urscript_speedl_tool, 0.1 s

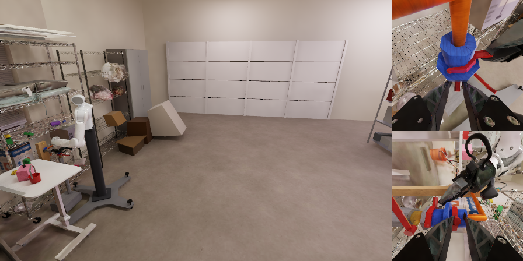R -1612 1067 2233, -47 0 -88, -1 -100 0, 23. L -1619 1112 2164, -37 79 49, 79 -1 61, 27. Camera 1026, 0 35 94, 100 0 0

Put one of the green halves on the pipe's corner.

speedl(in_tool([-0.005, 0.003, -0.077, 0.00, 0.00, 0.00]), a=5) # right
rq_move(186) # right
speedl(in_tool([0.009, 0.007, -0.133, 0.00, 0.00, 0.00]), a=5) # left
rq_move(175) # left
